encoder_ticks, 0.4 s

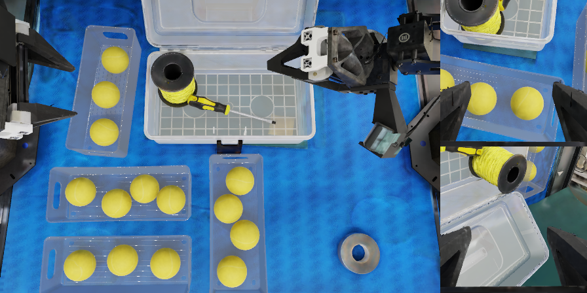R joints -8 -22 38 -2 24 -102, 65 -85 240, 14 75 -64, -15 66 74, 61. L joints 13 -51 55 -4 47 8, 45 234 209, 10 -63 -77, -99 -13 -3, 62. Camera -137 10 678, 20 0 -98, 1 -100 0
1953,1796,2483,2023,2322,882,61,2199,1465,2675,2005,2578,2134,62

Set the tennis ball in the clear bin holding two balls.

1953,1796,2483,2023,2322,882,62,2136,1418,2632,2039,2573,2044,62
